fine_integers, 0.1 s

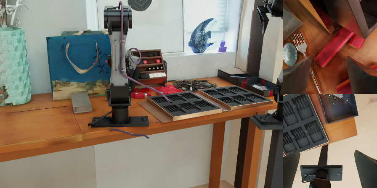R 273 -354 304, 48 0 -87, -2 -100 -1, 87. L 346 286 26, 75 -26 -61, -41 -90 -12, 55. Camera -1015 268 444, 95 -3 -31, -4 -100 0
27314,-35448,30444,-30378,272,-7850,8700,34647,28608,2580,26681,-6663,13528,5508

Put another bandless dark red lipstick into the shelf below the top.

27327,-35444,30464,-30373,258,-7869,8700,35303,28661,2530,26551,-6924,13677,5504
